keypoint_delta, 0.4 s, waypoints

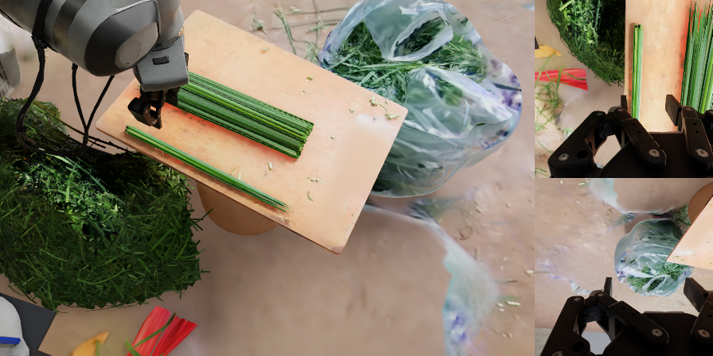R 505 459 215, 14 88 46, -96 2 26, 87. L -102 711 478, 0 100 0, 44 0 90, 50. Camera 854, 10 89 45, 99 -11 0

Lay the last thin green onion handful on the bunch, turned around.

L544596477495501488506500511
